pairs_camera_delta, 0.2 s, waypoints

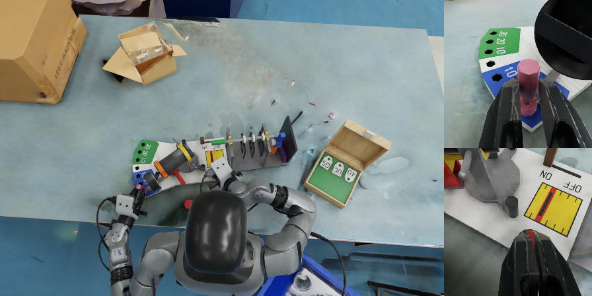R -21 80 946, -46 -30 84, 80 -54 24, 3. L -269 138 933, 20 -75 63, 98 21 -7, 15. Camera 983, 2 -38 -92

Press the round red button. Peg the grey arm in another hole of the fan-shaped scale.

R: position x=+0 y=+0 z=+0 grip=-1 | L: position x=+1 y=+6 z=+8 rotation rx=-0.5 ry=-0.1 rz=+0.2 grip=-15
